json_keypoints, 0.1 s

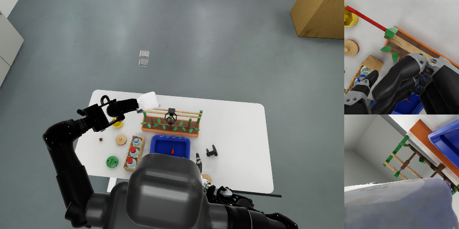R 282 -121 145, 100 -2 -8, -3 76 -65, 77, tips -37 112 194, -30 208 192, -41 131 146, -61 134 136, -82 139 129. L 489 106 224, -3 0 -100, 48 -88 -1, 77, tips 51 94 184, 52 201 192, 56 125 144, 76 130 135, 97 134 126. Camera -5 -34 1180, 44 2 -90, 8 -100 2
{"right": {"points": [162.2, -118.7, 154.0, 283.5, -158.0, 176.3, 280.2, -84.1, 113.5], "thumb": [-36.6, 112.3, 193.7], "index": [-30.0, 207.8, 191.5], "middle": [-41.3, 130.6, 145.7], "ring": [-61.4, 133.7, 136.2], "little": [-82.3, 139.4, 128.5]}, "left": {"points": [491.7, 106.1, 344.2, 511.6, 63.7, 223.6, 465.6, 148.8, 224.9], "thumb": [50.6, 93.9, 184.5], "index": [51.6, 201.2, 192.2], "middle": [55.8, 124.6, 143.6], "ring": [76.4, 129.7, 134.6], "little": [96.7, 133.7, 125.5]}}

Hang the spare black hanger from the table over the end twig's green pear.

{"right": {"points": [170.3, -157.8, 135.4, 284.4, -182.2, 193.1, 293.2, -121.2, 112.7], "thumb": [-36.6, 112.5, 193.7], "index": [-30.1, 207.6, 191.6]}, "left": {"points": [492.1, 136.6, 343.0, 516.0, 93.8, 222.2, 460.0, 179.2, 224.0], "thumb": [50.7, 94.6, 184.6], "index": [51.6, 201.1, 192.3]}}
